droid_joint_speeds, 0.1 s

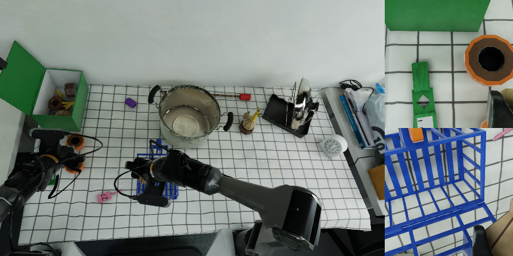R joints 60 93 -66 -5 44 -109, 216 21 152, 25 30 -92, 15 93 34, 46. L joints -7 79 -30 7 6 -10, 316 258 99, 62 -6 -78, -9 -100 0, 23. Camera -1 12 864, 44 -19 -88, -10 -98 16

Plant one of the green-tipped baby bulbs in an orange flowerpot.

[-0.01, 0.08, 0.04, 0.04, 0.03, -0.05, 1.00, 0.00, 0.00, 0.00, 0.00, 0.00, 0.00, 1.00]
